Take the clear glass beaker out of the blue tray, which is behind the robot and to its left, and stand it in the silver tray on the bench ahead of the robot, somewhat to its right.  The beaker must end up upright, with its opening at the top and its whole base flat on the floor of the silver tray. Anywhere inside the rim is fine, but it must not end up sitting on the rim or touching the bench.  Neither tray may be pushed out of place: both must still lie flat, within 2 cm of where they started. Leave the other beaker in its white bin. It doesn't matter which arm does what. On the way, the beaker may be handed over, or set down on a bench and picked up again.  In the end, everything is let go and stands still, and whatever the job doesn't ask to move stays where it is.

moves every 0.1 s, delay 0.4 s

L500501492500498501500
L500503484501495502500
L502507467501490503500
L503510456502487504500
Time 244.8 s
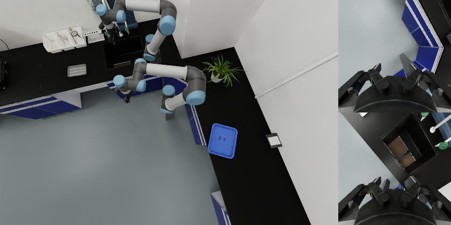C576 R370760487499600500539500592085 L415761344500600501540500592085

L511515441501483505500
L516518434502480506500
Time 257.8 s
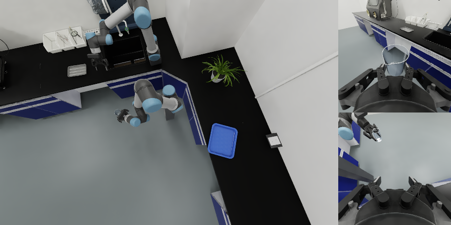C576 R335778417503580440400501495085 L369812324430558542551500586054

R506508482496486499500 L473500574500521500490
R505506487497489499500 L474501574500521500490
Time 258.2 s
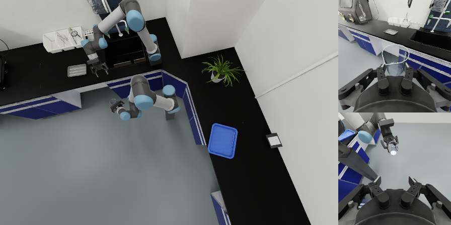C576 R336783407522574436405500468085 L358812347442557558570500571054

L487501544500506500490
L490501536500503500490
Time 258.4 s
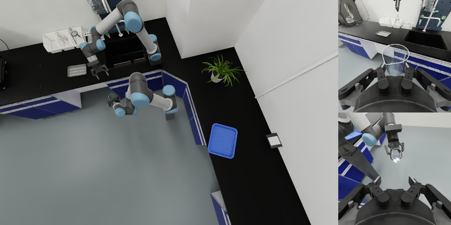C576 R338785403530572437410501457085 L352812364452557567581500558054

L494501522
L496500515
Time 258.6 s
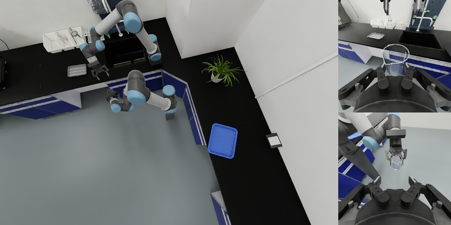C576 R339785402533571437411500454085 L348812376459558571587500550054

L498500505
L499499503
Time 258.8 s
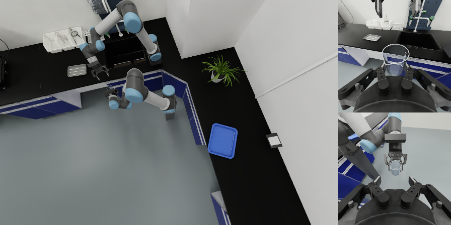C576 R339785402533571437411500454085 L346812383462557573589500546054

hold
hold
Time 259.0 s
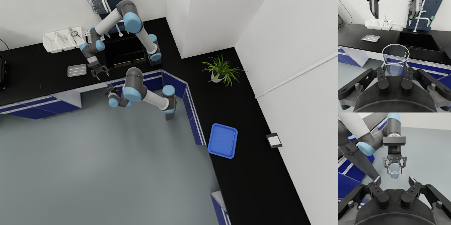C576 R339785402532571437411500454085 L345812388462558573589500546054

hold
hold
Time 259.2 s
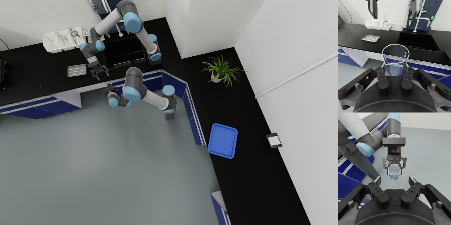C576 R339785401532571437411500454085 L345812389463558573589500546054

R504509495
R507518489
R513529480
R516534474
R516532475
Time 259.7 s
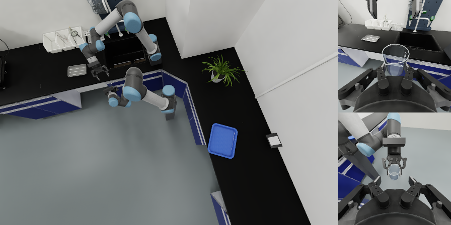C576 R339785401532571437411500454085 L345812389463558573589500546054

R513526479
R509518486
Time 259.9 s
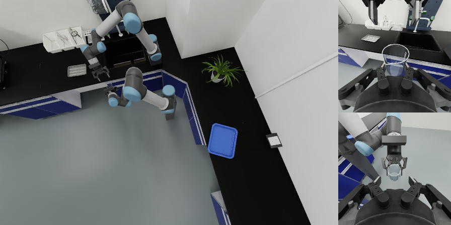C576 R340789399532571437411499454085 L345812389462558573589500546054

R508514489
R505509495
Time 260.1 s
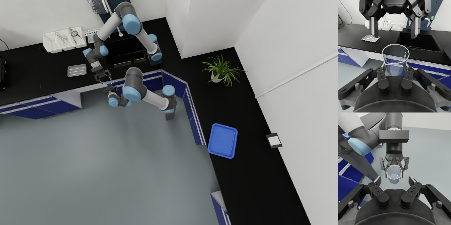C576 R342793395532571437411499454085 L345812389462558573589500546054

R504506497
R502504499
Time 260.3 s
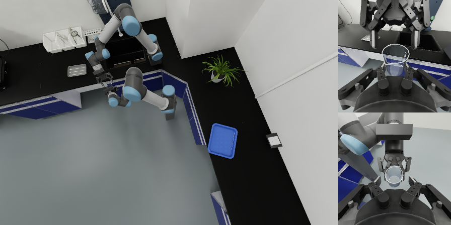C576 R345799390532571437411499454085 L345812389462558573589500546054

R502503500
R502502501
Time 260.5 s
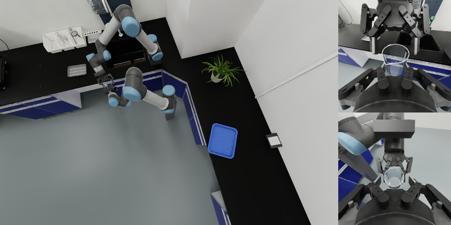C576 R346801388532571437411499454085 L345812389462558573589500546054

R502501501
hold
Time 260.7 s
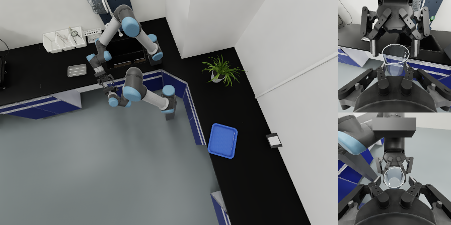C576 R346802388532571437411499454085 L345812389462558573589500546054

hold
hold
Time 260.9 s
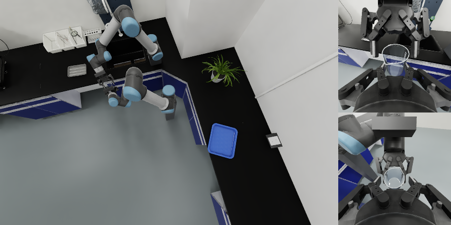C576 R346802387532571437411499454085 L345812389462558573589500546054

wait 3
R500500500500500500460
R500500500500500500460
R499500500500500500460
R500500500500500500460
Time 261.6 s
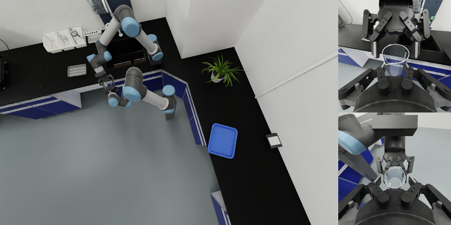C576 R346802388532571437411500454085 L345812389462558573589500546054

R500500500500500500460
R500500500500500500460
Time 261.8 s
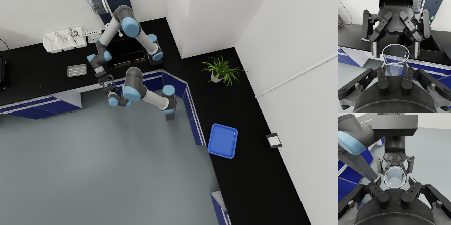C576 R346802388532571437411500454077 L345812389462558573589500546054

R500500500500500500460
hold
